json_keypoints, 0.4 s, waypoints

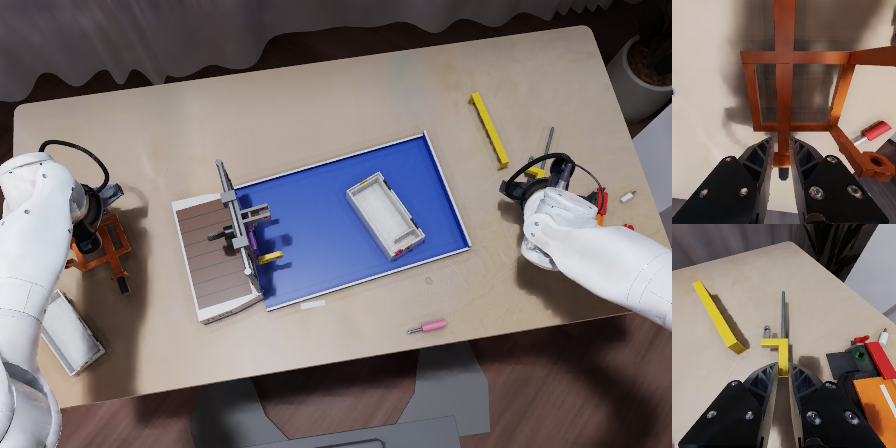R 500 -401 41, 55 -28 -79, -47 -88 -2, 12. L 571 399 41, 24 8 -97, -32 95 0, 14. Camera 172 15 999, 31 -4 -95, -14 -99 0
{"right": {"points": [434.3, -368.0, 135.9, 507.7, -387.1, 41.6, 492.9, -415.0, 41.0]}, "left": {"points": [541.8, 388.9, 157.0, 565.3, 415.0, 41.1, 576.2, 383.2, 41.0]}}

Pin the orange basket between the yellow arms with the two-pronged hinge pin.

{"right": {"points": [426.5, -358.4, 162.2, 498.1, -379.1, 67.7, 489.7, -397.3, 67.4]}, "left": {"points": [544.6, 377.7, 195.9, 570.7, 397.2, 80.0, 577.1, 378.3, 79.9]}}
